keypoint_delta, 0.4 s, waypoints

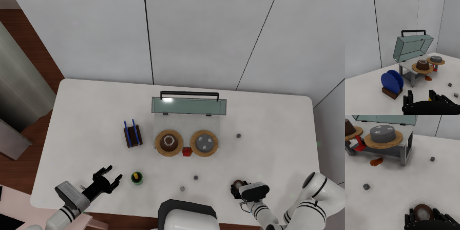R 284 1264 224, -16 79 59, 96 0 26, 48. L -207 1121 244, 59 38 71, 77 0 -64, 44. Camera 1284, 1 92 39, 100 -1 0

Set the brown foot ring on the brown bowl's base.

R501487500504500502495500499 L500500500504500497497500503
